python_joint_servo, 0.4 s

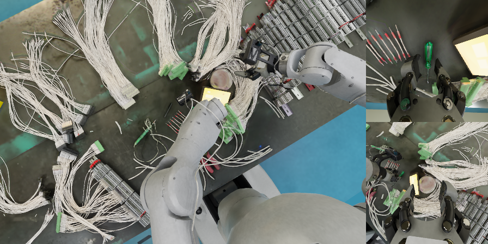R joints -68 -22 66 -110 -25 -12 39, 469 -251 231, 59 49 -64, 64 -77 0, 60. L joints -1 -107 51 -56 -90 42 -9, 411 -53 23, 16 2 -99, 10 -100 0, 32. Camera 345 65 921, 8 -5 -100, -53 -85 0
right.servo_j([-1.194, -0.392, 1.159, -1.925, -0.438, -0.203, 0.689])
right.gripper.move(0.060)
left.servo_j([-0.024, -1.876, 0.882, -0.971, -1.564, 0.732, -0.158])
left.gripper.move(0.032)

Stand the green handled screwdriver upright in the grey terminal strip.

left.servo_j([0.013, -1.886, 0.882, -0.881, -1.461, 0.716, -0.244])
